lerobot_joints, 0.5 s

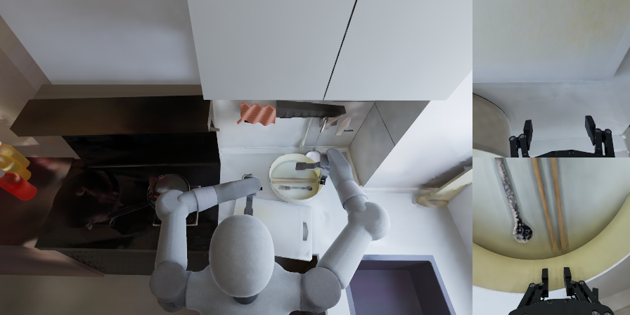R joints 92 40 -119 -50 24 15 59, 582 -398 82, 20 -8 -98, 97 -14 21, 20. L joints -81 7 100 -71 38 -19 -62, 531 -35 72, 43 -5 -90, 6 100 -3, 71. Camera -120 1 1307, 56 3 -82, 3 -100 -2
{"right_j1.pos": 92.3, "right_j2.pos": 40.0, "right_j3.pos": -119.2, "right_j4.pos": -49.5, "right_j5.pos": 23.6, "right_j6.pos": 14.9, "right_j7.pos": 58.6, "right_grip.pos": 29, "left_j1.pos": -80.6, "left_j2.pos": 6.6, "left_j3.pos": 99.7, "left_j4.pos": -70.6, "left_j5.pos": 38.3, "left_j6.pos": -18.7, "left_j7.pos": -62.2, "left_grip.pos": 100}

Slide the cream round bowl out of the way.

{"right_j1.pos": 92.3, "right_j2.pos": 40.1, "right_j3.pos": -119.2, "right_j4.pos": -49.6, "right_j5.pos": 23.6, "right_j6.pos": 14.8, "right_j7.pos": 58.6, "right_grip.pos": 29, "left_j1.pos": -80.4, "left_j2.pos": 2.9, "left_j3.pos": 101.1, "left_j4.pos": -66.1, "left_j5.pos": 38.9, "left_j6.pos": -21.6, "left_j7.pos": -61.1, "left_grip.pos": 100}
